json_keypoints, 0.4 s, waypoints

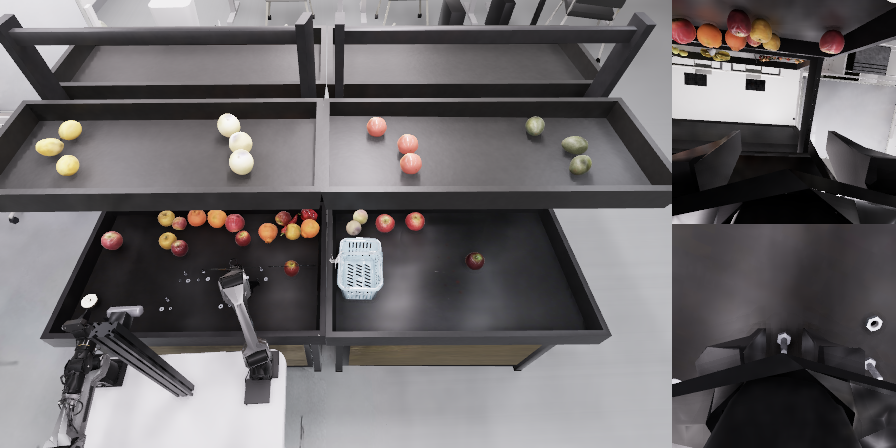R 349 -174 25, 1 0 -100, -34 94 0, 32. L 182 312 276, 99 8 -15, -9 99 -9, 86. Camera -445 -565 1627, 60 -2 -80, -4 -100 0
{"right": {"points": [348.4, -174.2, 144.6, 357.9, -198.4, 24.6, 340.1, -149.2, 24.6]}, "left": {"points": [63.6, 303.3, 294.4, 176.9, 364.9, 270.9, 186.6, 260.0, 280.8]}}

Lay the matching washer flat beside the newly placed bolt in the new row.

{"right": {"points": [426.5, -168.9, 175.2, 434.2, -194.0, 55.1, 418.7, -143.0, 55.3]}, "left": {"points": [63.6, 303.2, 294.4, 176.9, 364.9, 271.0, 186.6, 260.0, 281.0]}}
